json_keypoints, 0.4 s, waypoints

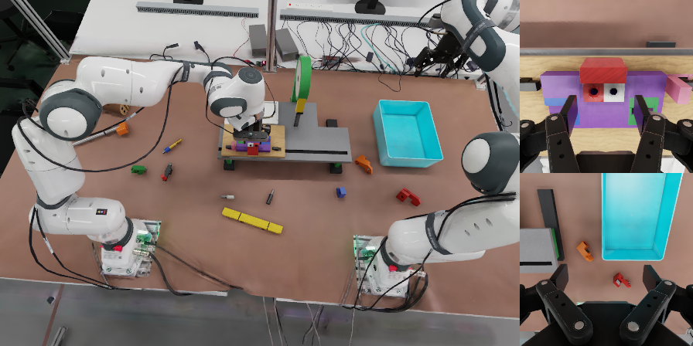R 549 -569 427, -8 -1 -100, 3 -100 0, 87. L 388 39 195, -3 1 -100, -3 100 1, 59. Camera -163 -22 1113, 41 2 -91, 7 -100 1
{"right": {"points": [558.8, -568.6, 546.5, 547.6, -515.6, 426.7, 550.4, -623.1, 427.1]}, "left": {"points": [390.6, 38.4, 315.2, 386.2, 78.6, 195.6, 388.9, -0.1, 194.9]}}

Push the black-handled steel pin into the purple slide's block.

{"right": {"points": [558.8, -568.6, 546.5, 547.5, -515.5, 426.7, 550.4, -623.1, 427.1]}, "left": {"points": [378.1, 33.9, 352.2, 376.9, 62.2, 232.2, 377.2, 4.9, 232.3]}}
